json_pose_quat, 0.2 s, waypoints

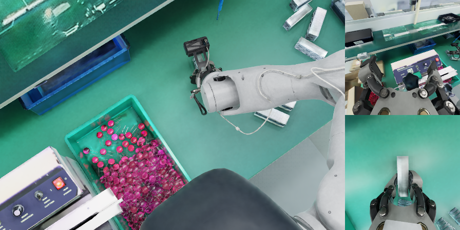R 468 -306 25, 53 -17 -83, -31 -95 0, 26. L 355 449 490, 90 -35 -25, -37 -93 0, 121. Camera 181 6 1281, 17 -12 -98, -58 -82 0
{"right": {"position": [0.468, -0.306, 0.025], "rotation": [0.047, 0.945, -0.150, 0.288], "gripper": 0.026}, "left": {"position": [0.355, 0.449, 0.490], "rotation": [0.115, 0.777, -0.146, 0.601], "gripper": 0.121}}

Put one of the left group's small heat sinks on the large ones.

{"right": {"position": [0.468, -0.306, 0.042], "rotation": [0.045, 0.944, -0.150, 0.289], "gripper": 0.000}}
